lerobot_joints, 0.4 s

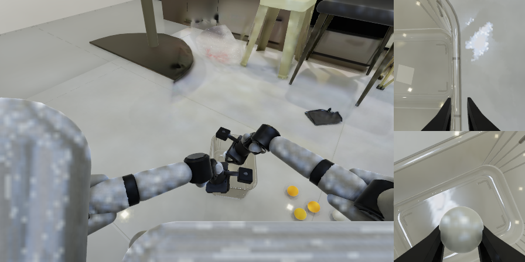R joints -17 26 -38 -91 -4 49 -36, 527 -73 108, 23 35 -91, 85 -53 1, 33. L joints -20 30 -64 -107 -27 43 -49, 390 -37 117, 4 -35 -94, -98 15 -10, 17. Torso joints 18. Base. Camera 63 58 744, 69 0 -72, 0 -100 0
{"right_j1.pos": -17.1, "right_j2.pos": 25.6, "right_j3.pos": -38.3, "right_j4.pos": -91.4, "right_j5.pos": -4.3, "right_j6.pos": 48.9, "right_j7.pos": -36.0, "right_grip.pos": 37, "left_j1.pos": -20.4, "left_j2.pos": 30.2, "left_j3.pos": -64.3, "left_j4.pos": -107.4, "left_j5.pos": -26.9, "left_j6.pos": 43.4, "left_j7.pos": -49.4, "left_grip.pos": 19, "t1.pos": 17.6, "forward.pos": 0.0, "left.pos": 0.0, "turn_left.pos": 0.0}

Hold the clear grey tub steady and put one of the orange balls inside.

{"right_j1.pos": -15.6, "right_j2.pos": 19.2, "right_j3.pos": -37.8, "right_j4.pos": -80.1, "right_j5.pos": -8.7, "right_j6.pos": 42.2, "right_j7.pos": -36.0, "right_grip.pos": 32, "left_j1.pos": -20.4, "left_j2.pos": 30.1, "left_j3.pos": -64.1, "left_j4.pos": -107.4, "left_j5.pos": -26.9, "left_j6.pos": 43.4, "left_j7.pos": -49.4, "left_grip.pos": 2, "t1.pos": 17.6, "forward.pos": 0.0, "left.pos": 0.0, "turn_left.pos": 0.0}
